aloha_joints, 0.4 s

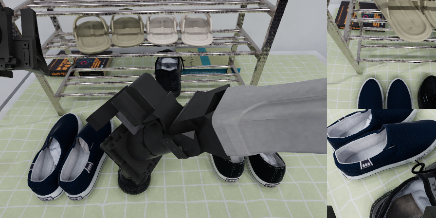R joints 59 104 72 -17 -4 1, 220 96 91, 28 60 -75, 87 -49 -6, 36. L joints 1 74 81 -50 1 -1, 334 297 265, 74 -1 -68, 1 -100 3, 73. Camera 2 28 484, 72 -1 -70, -2 -100 -1
[0.010, 1.297, 1.419, -0.866, 0.015, -0.019, 0.99, 1.032, 1.811, 1.254, -0.290, -0.069, 0.024, 0.48]

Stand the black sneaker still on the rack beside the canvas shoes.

[0.010, 1.297, 1.419, -0.866, 0.015, -0.019, 0.99, 1.029, 1.823, 1.251, -0.285, -0.089, 0.030, 0.47]
